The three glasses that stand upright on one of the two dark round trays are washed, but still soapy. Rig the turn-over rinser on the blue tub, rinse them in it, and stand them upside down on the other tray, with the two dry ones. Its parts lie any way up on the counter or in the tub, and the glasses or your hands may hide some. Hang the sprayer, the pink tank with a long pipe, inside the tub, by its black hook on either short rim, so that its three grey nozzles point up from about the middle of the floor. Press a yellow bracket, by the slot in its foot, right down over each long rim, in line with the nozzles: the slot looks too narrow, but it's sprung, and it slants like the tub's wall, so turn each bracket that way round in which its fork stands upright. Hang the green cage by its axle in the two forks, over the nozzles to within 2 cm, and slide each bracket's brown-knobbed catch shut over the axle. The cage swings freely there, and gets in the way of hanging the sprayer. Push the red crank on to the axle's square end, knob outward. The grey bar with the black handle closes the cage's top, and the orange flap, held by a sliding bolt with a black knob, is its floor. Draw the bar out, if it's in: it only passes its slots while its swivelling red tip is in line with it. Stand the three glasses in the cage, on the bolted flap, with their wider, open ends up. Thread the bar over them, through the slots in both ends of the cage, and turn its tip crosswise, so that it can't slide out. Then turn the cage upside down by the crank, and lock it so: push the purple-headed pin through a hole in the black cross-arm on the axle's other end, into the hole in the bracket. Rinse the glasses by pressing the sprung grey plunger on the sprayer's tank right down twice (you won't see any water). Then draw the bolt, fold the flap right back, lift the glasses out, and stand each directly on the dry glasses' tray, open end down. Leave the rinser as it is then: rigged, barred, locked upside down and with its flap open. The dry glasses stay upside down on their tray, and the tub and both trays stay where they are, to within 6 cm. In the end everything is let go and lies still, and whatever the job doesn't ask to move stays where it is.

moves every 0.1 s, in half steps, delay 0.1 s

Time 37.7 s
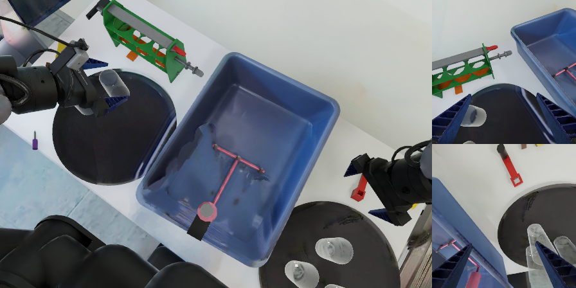C574 R594694272495600507551508415100e582615209 L442672340567559545555501417103e365636252

R627588500519494465500e525540464
R624580492518490464500e524538459
R610568492517488466500e521536461
R595556491515486470500e518532464
R576544491512484474500e512528467
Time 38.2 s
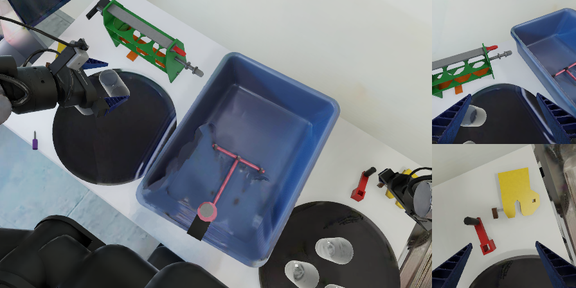C574 R624712272524594523560505420100e587624201 L442672340567559545555501417103e365636252

R558534491510484478500e510522470
R538524493507486484500e507516477
R520516495503492493500e504510488
R506506499e501504495
hold
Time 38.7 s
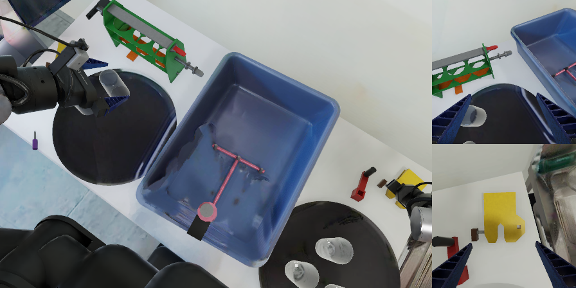C574 R636719271534588533569500427100e589629195 L442672340567559545555501417103e365636252

hold
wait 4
R506518506
R514536512
R517540513
R516530511
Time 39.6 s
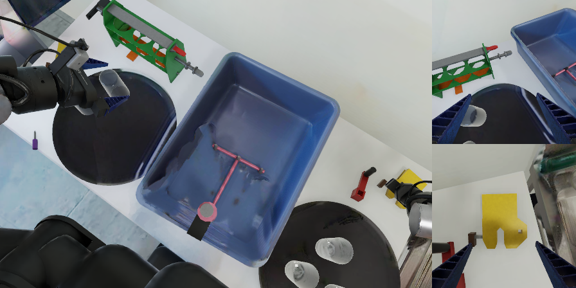C574 R637723272534588533569500428100e588632198 L442672340567559545555501417103e365636252

R512524509
R508516505
R508512505
R507512507
R504512507
